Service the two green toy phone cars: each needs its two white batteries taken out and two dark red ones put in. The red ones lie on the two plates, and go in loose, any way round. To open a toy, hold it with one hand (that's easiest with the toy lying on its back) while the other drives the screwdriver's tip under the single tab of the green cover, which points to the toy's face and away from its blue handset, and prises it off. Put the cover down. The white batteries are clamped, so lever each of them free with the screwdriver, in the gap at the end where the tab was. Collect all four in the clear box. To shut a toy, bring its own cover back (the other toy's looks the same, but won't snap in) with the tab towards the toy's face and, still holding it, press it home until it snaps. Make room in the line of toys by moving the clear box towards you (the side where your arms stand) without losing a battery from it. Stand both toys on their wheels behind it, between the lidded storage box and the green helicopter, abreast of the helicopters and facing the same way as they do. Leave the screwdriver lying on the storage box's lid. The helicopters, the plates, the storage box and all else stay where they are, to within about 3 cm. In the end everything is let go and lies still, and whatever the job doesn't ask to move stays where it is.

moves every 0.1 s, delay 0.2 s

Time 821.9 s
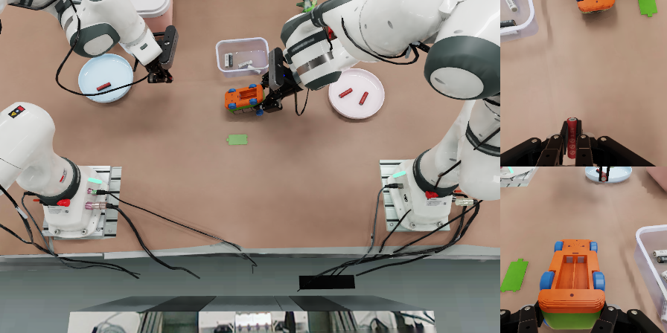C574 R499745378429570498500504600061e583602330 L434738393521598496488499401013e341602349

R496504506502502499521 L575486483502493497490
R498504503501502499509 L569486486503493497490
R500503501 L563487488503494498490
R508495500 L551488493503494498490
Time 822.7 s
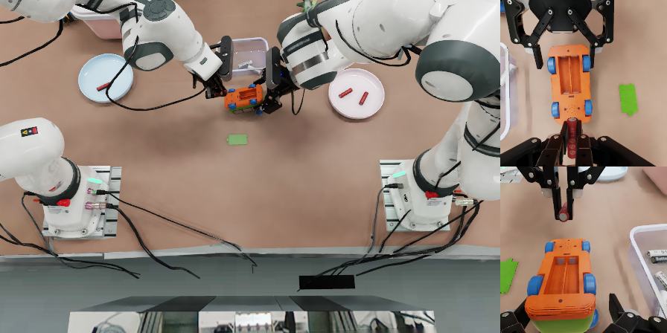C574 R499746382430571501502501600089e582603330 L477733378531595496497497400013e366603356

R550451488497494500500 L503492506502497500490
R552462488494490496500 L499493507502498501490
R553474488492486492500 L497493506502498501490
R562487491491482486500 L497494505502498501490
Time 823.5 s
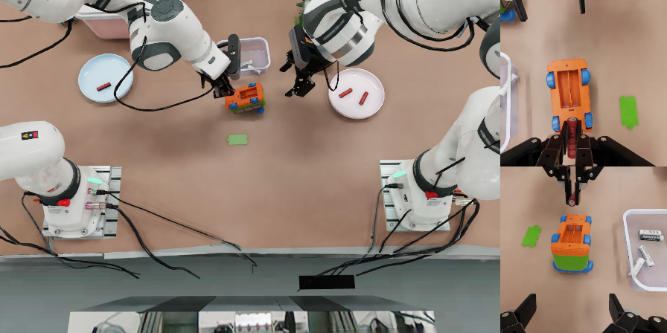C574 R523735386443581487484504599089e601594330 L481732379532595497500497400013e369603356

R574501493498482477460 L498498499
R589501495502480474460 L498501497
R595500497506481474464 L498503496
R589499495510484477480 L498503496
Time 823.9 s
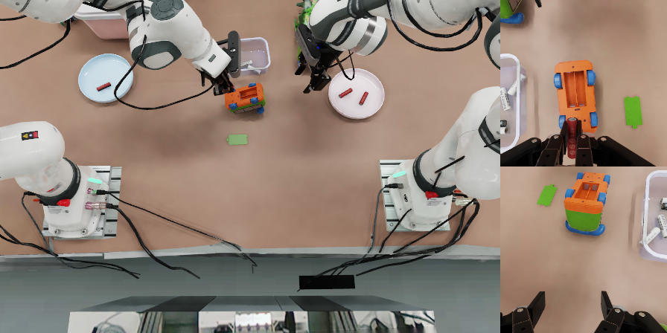C574 R540738388464591479469509595063e604593331 L481730380531595501501500400013e370601353

R581499493513486481488 L499503497
R566498492514489487500
R555498491514490491500
R540497490512493495500
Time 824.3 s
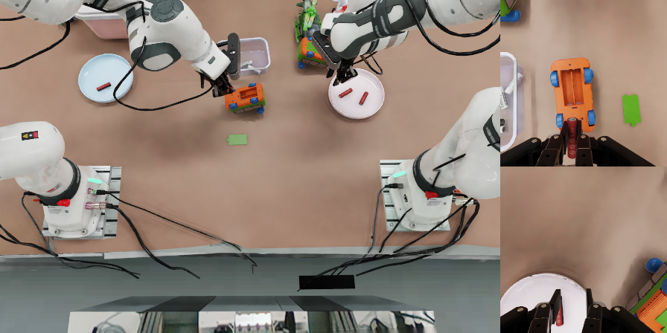C574 R565740392493599486455509589035e613591330 L480731379530595500500500400013e370601353

R530496490510495498500
R517495489506498500500
R510495488503499500500
R505495489
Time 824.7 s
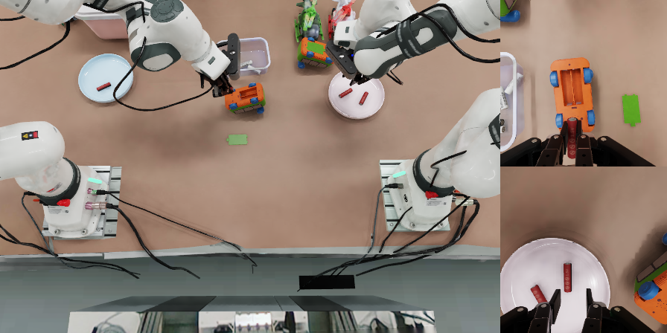C574 R577741393500600498448502585035e620590328 L480731379530595500500500400013e370601353

R504495490
R505496490
R505496491
R505496491
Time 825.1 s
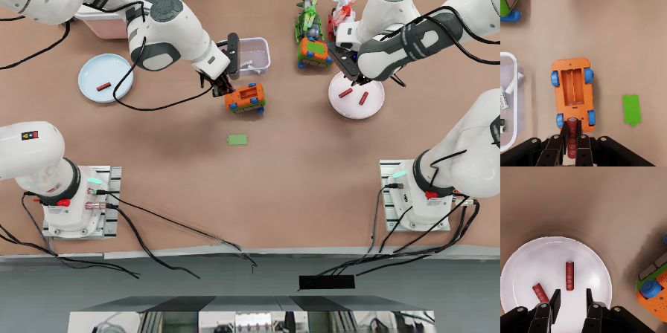C574 R578741393500600498448501585035e622590327 L480731379531595500500500400013e370601353

R503496493
R502496496
R501498498
hold
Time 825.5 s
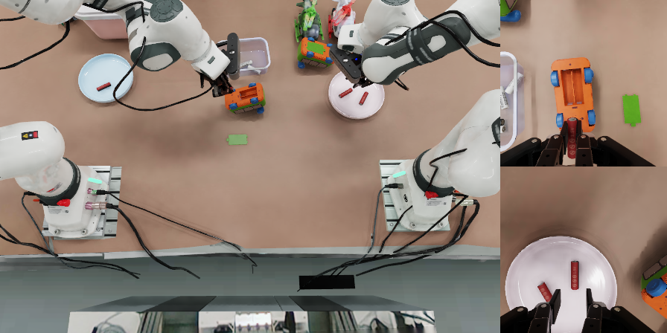C574 R579740391500600499448501585035e625589325 L480731379531595500500500400013e370601353

hold
R500502502
R500502502
R500502502
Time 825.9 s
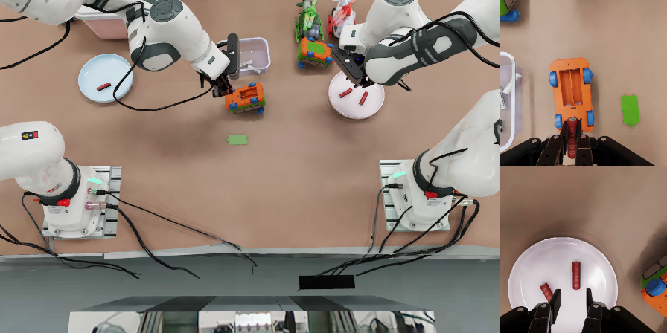C574 R579739390499600500448500585035e626589324 L480731379531595499500499400013e370602353

R500502502
R500502502
R500502502
R500502502
R500510502 L509499501500498497490
R500517502 L518499500501497495490
R498522503 L530500499500495491490
R496526503 L540501496500493489490
R495526503 L541503495500493489490
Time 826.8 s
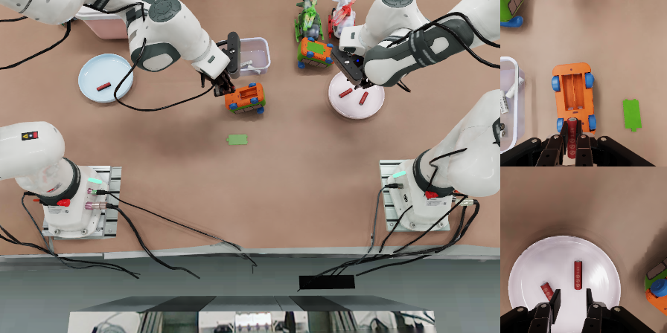C574 R580741390501600499448501585035e624589325 L483731380535594500501500400013e371602354

R496525503 L538505495500494491490
R497522504501500501500 L528507497499496495490
R497519505 L520509500499497497490
R497517505 L515509502
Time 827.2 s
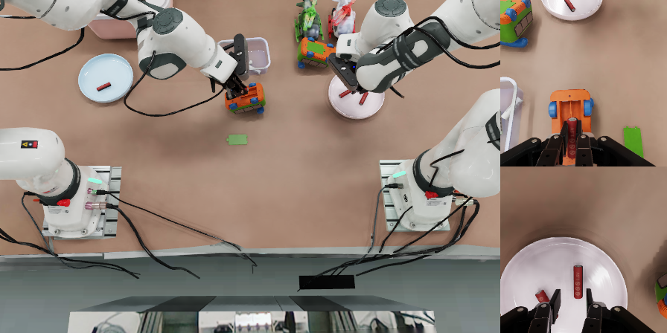C574 R580748389502600499448502586035e616591330 L493732378545589503506500400013e378604355

R497515504 L512510503
R497514505 L509507501
R498513505 L508504500
R498509505 L506500500
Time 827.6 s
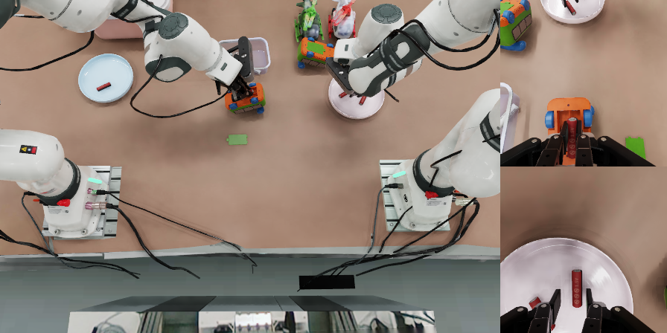C574 R579753389502600499449502586035e609592333 L496735379546589503507499400013e382606356

R500505506 L505499500
R501502506 L505499500501498500514
R501500507 L504499500501498500511
R501499506 L504499500500499500511
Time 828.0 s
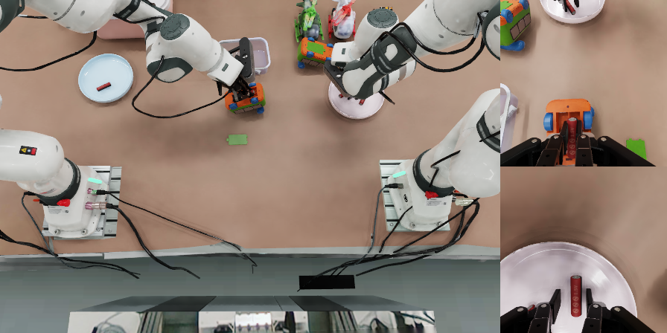C574 R579756389502600499448502585035e605594334 L497735379546589502507499400013e383607357

R501499506 L502498500
R501499505
R501500503
hold
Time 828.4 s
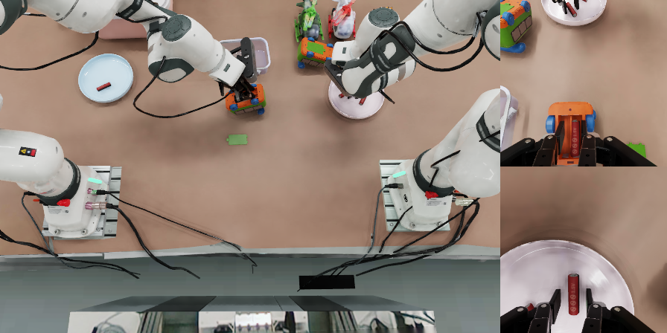C574 R579756390501600500448501586035e605594334 L498735379547588503508499400024e383607357

hold
hold
hold
hold
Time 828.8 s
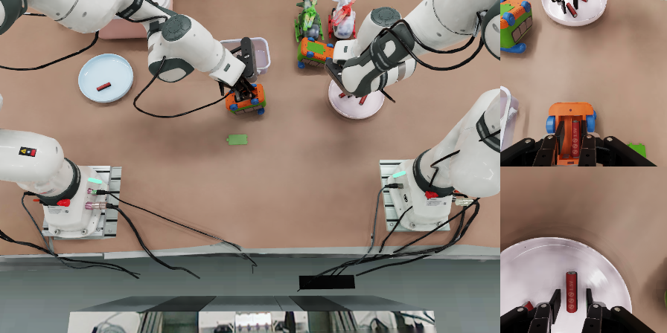C574 R579756390500600500448500586035e605594335 L498735379547588503509499400024e383607357

L498501500
L499501499
hold
hold
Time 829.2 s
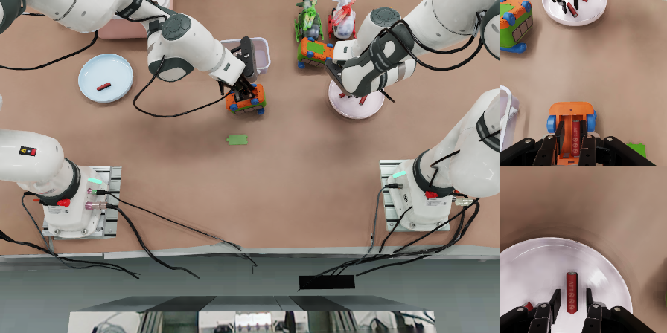C574 R579756390500600500448500585035e605594335 L498735379547588503509499400024e383607357

R500500500500500500464 L495493499
R500500500500500500464 L491485499
R500500500500500500465 L481477499500500501530
R500500500500500500482 L471473499501500502530
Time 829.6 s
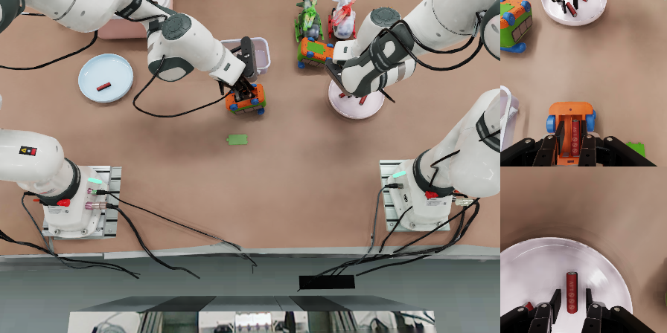C574 R579756390500600500448500585026e605594335 L498734379546588503509499400024e382607357

R500500500500500500487 L459480498501501505528
R500500500500500500487 L449490498502501507515
R500500500500500500487 L434502496502501511500
L424510494503501513500
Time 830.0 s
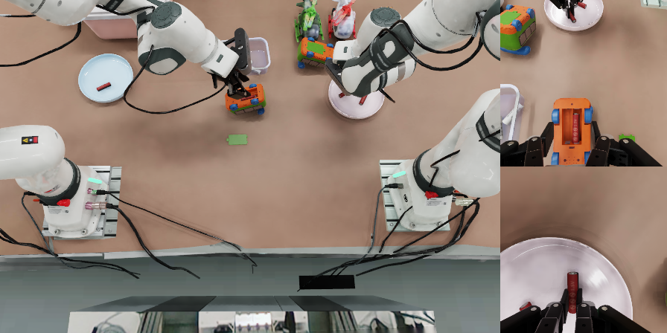C574 R579756390500600500448500586013e605594335 L493726379547589501508497400053e372604356

R500490500 L412515494503502516500
R499480500 L404518494503502518500
R494466499500501499490 L399520495502502519500
R487453495 L398521494502502519500
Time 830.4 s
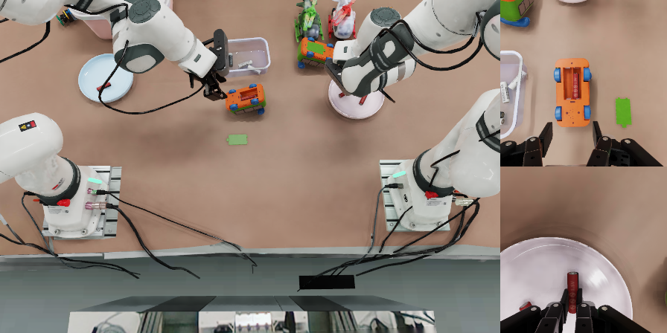C574 R579756391501600501448500585013e606594334 L473727377537593500506497400054e359600351

R472449491499505500490 L400522493501502518500
R463449488500507499490 L403522492501503517500
R448453487501510496490 L413520491501504515500
R436458487502511493490 L423517489499504513500
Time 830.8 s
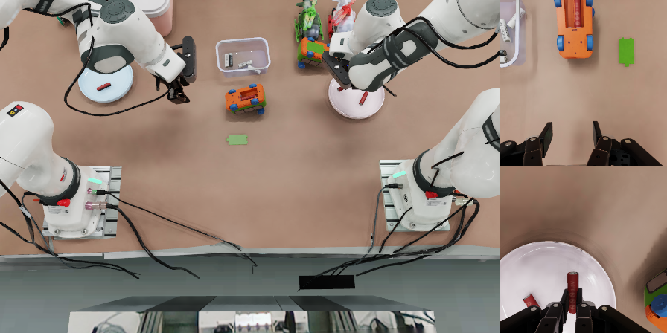C574 R575746392503600501449501586013e613591330 L444731376519598501506500400054e346596340

R425462489503513490490 L440512487498504510500
R421466492504514488490 L452509486497504507500
R419471496505515487490 L468506486497503504500e470509493
R417477499505515486490 L478505487497503502500e474509497
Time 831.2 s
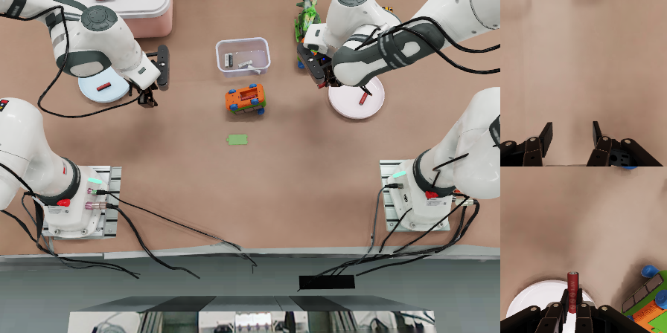C574 R554734386505600500459502591013e615590326 L419736376503600502504502400054e337595332

R416484501505516486490 L490503487497503500500
R414488501504517486490 L497502488497502499500
R418493502504517487490 L500503489498502499500
R424496504504516488490e429538514 L501503489498502499500
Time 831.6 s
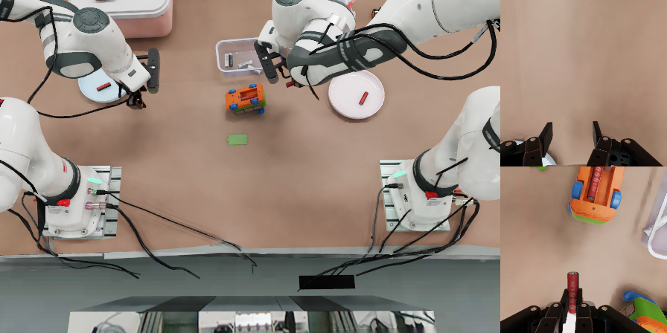C574 R529725382515599502471502596013e601593326 L412736376499600502503502400054e332597330

R436499506504514489490e440537514 L500504489
R447500506504513491490 L501503490
R464499509503511493490 L501503491e491506505
R475497510503510495490 L502501494e490506505
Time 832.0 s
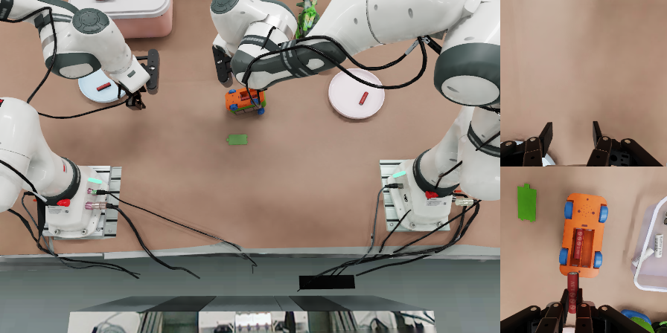C574 R505725379525597502482502598013e582602328 L412737375499600501502501400054e331597330

R488494510503508496490 L502501496
R497491509503506497490 L502500498
R502490508503505497490
R504490506502505498490
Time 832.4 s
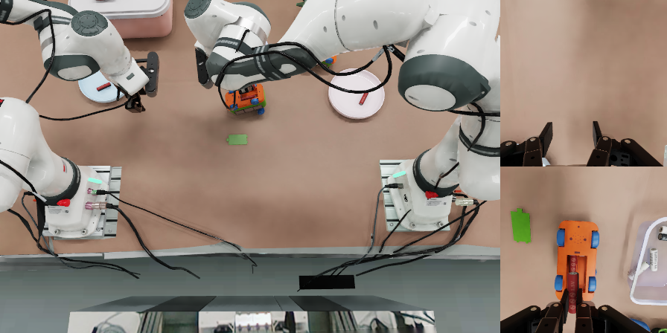C574 R496727379528596502487502599013e574609330 L412737373500600500501500400054e329598330

R505490506502505498490
R505491506502505498490 L500500502
R504492506502504498490 L499500503
R503494505502502499490 L499500503
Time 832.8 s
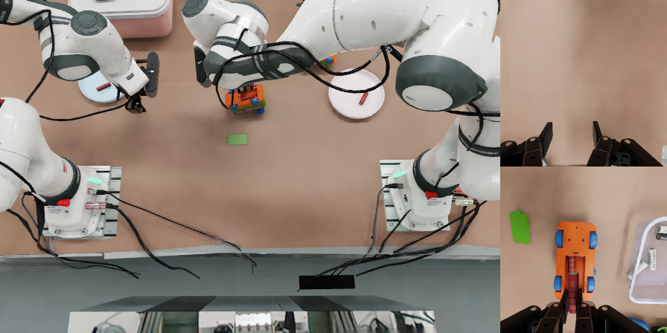C574 R496726380529596502489502599013e573609330 L412737372501600499501499400054e327599331

R502497503 L499500503
R502499502 L499500503
R503499501 L499500503
R503499501 L499500503
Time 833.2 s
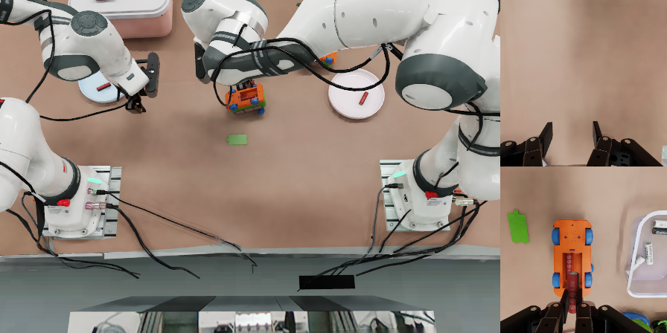C574 R497724381530595501492501600013e573609330 L412737372501600499501499400054e328599331

R503499501 L499500502
R503499501
R502499501
hold
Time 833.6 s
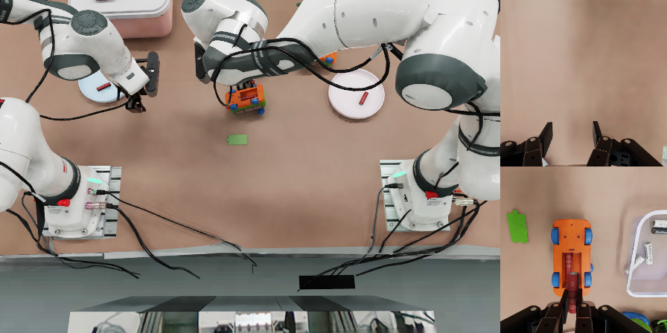C574 R497724381530595502492501600013e573609330 L412737373501600500501500400054e328599331

hold
R501500499
R501500499
R501500499
